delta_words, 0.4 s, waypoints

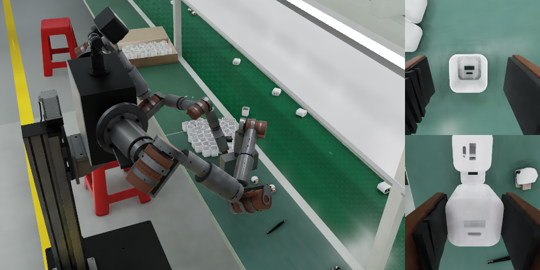R 141 1216 1445, -2 100 6, 93 -1 37, 34. L 101 1268 1716, 30 95 6, 21 -1 -98, 48. Camera 1342, 0 56 83, 100 0 0

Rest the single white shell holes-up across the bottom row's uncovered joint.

R left 2 down 26 away 2 tipaway 1 close 5 L down 7 tipaway 0 open 1
